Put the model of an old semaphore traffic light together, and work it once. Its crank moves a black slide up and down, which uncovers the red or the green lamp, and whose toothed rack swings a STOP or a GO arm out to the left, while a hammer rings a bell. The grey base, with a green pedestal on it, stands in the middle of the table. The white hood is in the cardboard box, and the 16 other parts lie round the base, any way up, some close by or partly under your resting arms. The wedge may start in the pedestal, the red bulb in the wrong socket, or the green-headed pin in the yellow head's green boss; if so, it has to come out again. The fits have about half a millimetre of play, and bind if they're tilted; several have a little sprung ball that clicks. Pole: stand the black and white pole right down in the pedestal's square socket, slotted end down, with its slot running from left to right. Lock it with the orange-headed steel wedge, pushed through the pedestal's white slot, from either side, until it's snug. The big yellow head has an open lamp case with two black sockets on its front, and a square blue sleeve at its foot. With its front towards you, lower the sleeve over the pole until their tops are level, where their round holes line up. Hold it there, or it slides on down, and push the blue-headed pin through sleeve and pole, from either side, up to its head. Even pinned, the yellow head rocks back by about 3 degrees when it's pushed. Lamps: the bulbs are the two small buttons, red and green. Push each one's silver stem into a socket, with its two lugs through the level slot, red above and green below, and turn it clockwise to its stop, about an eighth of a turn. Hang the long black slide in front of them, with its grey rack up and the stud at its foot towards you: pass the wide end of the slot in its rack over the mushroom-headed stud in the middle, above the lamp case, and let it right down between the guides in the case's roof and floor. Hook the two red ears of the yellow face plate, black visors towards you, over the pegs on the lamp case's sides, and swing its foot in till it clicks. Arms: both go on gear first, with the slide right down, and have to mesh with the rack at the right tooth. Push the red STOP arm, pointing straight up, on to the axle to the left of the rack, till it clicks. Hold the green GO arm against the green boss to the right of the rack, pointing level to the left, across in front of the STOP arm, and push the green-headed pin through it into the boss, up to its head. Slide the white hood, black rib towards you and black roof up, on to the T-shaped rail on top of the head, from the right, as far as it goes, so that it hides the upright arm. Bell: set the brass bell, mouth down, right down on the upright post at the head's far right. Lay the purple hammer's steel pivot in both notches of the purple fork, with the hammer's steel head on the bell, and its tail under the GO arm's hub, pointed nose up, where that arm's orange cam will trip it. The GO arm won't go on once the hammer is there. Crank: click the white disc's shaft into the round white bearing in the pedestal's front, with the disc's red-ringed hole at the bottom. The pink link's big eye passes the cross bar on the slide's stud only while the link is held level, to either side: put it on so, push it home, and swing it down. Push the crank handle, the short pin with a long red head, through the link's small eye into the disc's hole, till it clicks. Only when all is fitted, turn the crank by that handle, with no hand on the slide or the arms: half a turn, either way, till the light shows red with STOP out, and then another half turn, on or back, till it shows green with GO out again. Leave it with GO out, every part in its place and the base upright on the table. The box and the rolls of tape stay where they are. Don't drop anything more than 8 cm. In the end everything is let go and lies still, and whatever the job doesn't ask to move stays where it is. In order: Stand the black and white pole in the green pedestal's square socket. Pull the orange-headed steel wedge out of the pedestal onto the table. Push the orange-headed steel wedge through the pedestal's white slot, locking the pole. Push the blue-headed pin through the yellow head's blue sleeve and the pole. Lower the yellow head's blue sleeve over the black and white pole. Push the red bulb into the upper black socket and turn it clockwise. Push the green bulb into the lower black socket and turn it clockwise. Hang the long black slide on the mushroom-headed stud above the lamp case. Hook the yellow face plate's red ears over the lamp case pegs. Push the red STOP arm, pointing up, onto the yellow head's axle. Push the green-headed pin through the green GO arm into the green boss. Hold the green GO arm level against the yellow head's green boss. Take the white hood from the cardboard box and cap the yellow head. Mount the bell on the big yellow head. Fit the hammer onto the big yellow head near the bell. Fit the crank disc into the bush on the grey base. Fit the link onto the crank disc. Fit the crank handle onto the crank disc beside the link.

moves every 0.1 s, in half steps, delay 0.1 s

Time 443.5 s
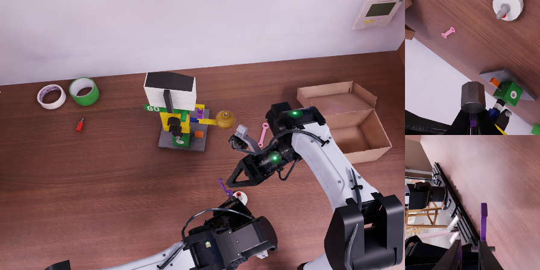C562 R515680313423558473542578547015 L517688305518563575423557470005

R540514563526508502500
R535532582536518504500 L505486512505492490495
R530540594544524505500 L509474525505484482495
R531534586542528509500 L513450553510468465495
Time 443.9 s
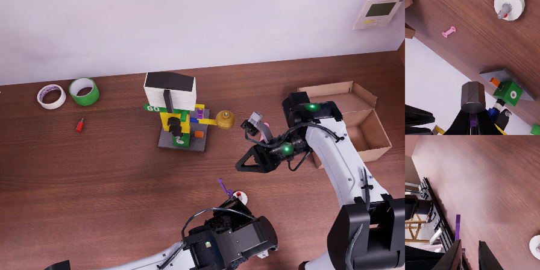C562 R520679326420559492543567560015 L518687306518563576425559470005

R530522570535532510500 L518434573515454451495
R532504564535532514500 L508424591518444441495
R535496556533532518500 L500420596518440437495
R537486546531528520500 L492418598518438433495
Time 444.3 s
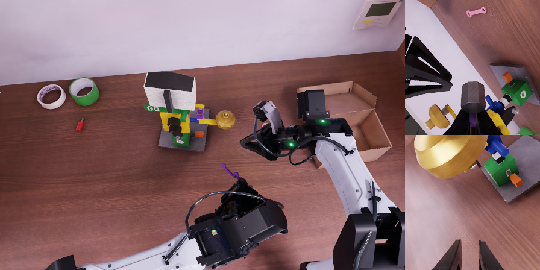C562 R525679345418549529551541575015 L523675317516551585454579461005

R540482537529526520500 L488418597520438431495
R539474524531524520500 L480420593520440429495
R539468514533522522500 L474422591522442429495
R540466500531518522500 L467422588525442427495
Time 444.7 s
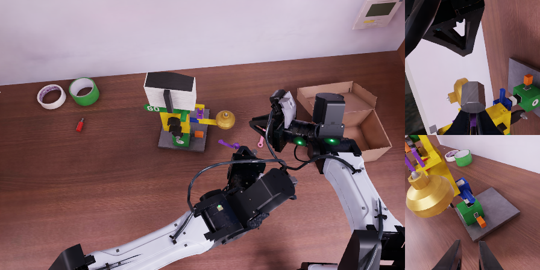C562 R531669353419527552558520579015 L523661332505538592497593462005

R541466490529516520500 L463424586527444427495
R537468478527512520500 L457430580526446429495
R536468470529510518500 L451434577526448431495
R528484470517508515500 L448460563524458443495
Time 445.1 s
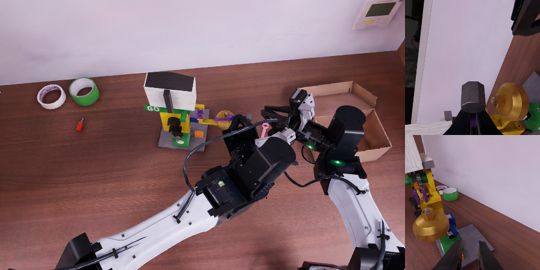C562 R537656352422502562562498579015 L519648345491526596540590480005

R524500473505506512500 L447484549521466455495
R517516487495504510500 L454512531512478475495
R514524497490504507500 L463534518503488490495
R512530501488504505500 L473540510496494502495
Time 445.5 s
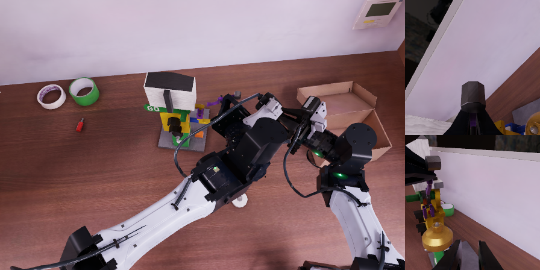C562 R538652348422494562562494578015 L513645351483519597559580495005

R512530503488506505500 L480528505
R512530503490506503500 L484514505
R512528503490506503500 L484514505
R508520502492504502500 L484514503
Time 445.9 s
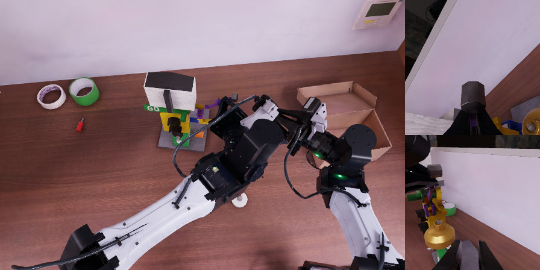C562 R539654348422495562563498578015 L513646351483519597559581494005

R506512504 L484514503
R504508504 L486510503
R502506502 L492502502
R502506502 L496496500
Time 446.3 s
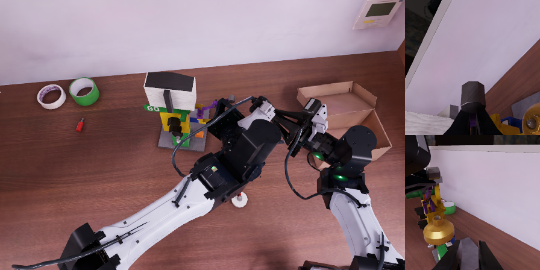C562 R539655348422495563563499578015 L511649352481520596557582494005

R502506502 L498494498
R502502502 L498492498
L498492498
L498494498
